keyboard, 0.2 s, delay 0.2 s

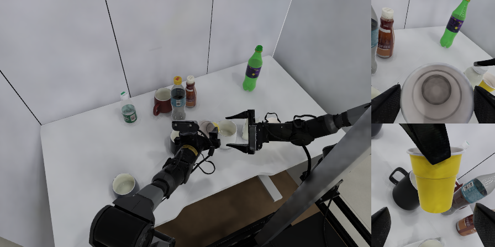R 150 722 498, -90 35 26, -3 -65 76, 84. L 61 698 485, 38 37 85, 91 -32 -27, 73. Camera 921, 0 81 59, 100 0 0

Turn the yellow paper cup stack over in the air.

R> a18 f3 w5 L> x2
